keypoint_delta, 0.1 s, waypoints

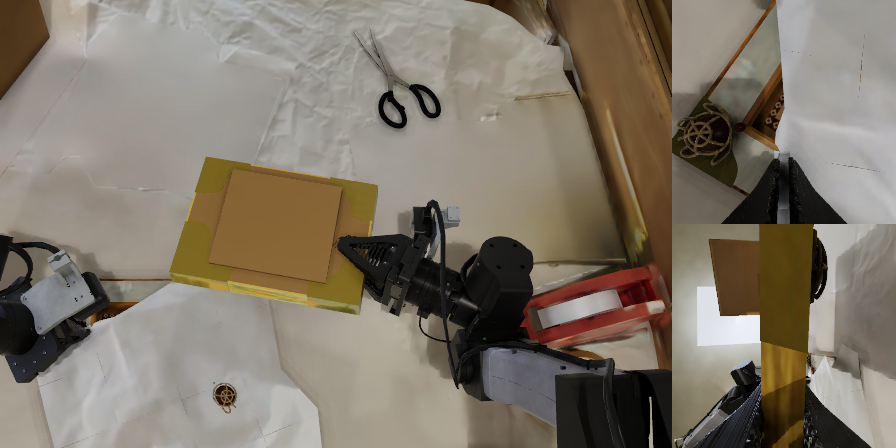R 127 723 328, -88 14 44, 13 99 -7, 17. L -187 824 241, 50 83 24, 55 -9 -83, 8. Camera 857, 14 89 44, 99 -16 0

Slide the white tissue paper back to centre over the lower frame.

R500499500502519499498485501 L498481508495501501504501487
